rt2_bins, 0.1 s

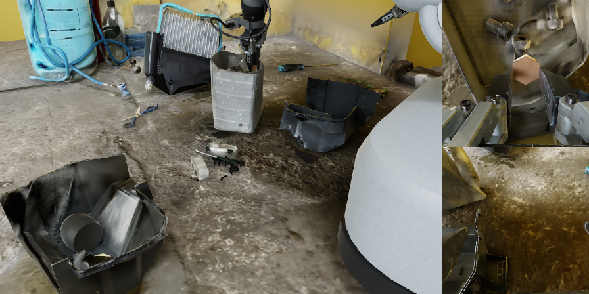R 260 -460 287, 79 13 -60, 15 -99 -2, 101. L 466 -145 195, 16 -25 -95, 9 -96 27, 23. Camera -142 735 527, 55 -68 -48, -77 -64 0

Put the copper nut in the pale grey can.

0 128 128 128 128 128 128 0 128 128 126 128 128 128 255
